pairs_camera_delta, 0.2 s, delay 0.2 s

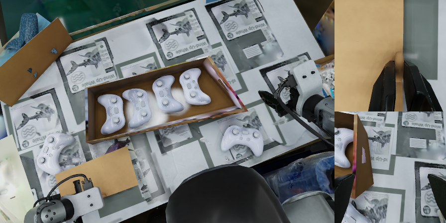R 264 -61 640, -35 -45 82, 89 -42 15, 80. L -183 230 709, 48 3 88, 33 92 -22, 9. Camera 771, 0 -27 -96

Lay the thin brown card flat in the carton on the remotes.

R: position x=+0 y=+0 z=+0 rotation rx=+0.0 ry=-0.1 rz=+0.1 grip=+1 | L: position x=+1 y=-17 z=-49 rotation rx=+3.3 ry=-0.8 rz=-0.1 grip=-5
